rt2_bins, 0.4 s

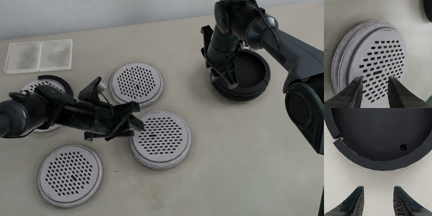R 451 -234 96, 16 -2 -99, -97 -19 -16, 35. L 332 -14 78, 5 -68 -73, -2 -73 68, 30. Camera 7 -28 709, 50 -8 -86, -16 -99 0

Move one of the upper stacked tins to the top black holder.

0 114 97 132 130 137 98 166 131 140 123 125 132 119 181
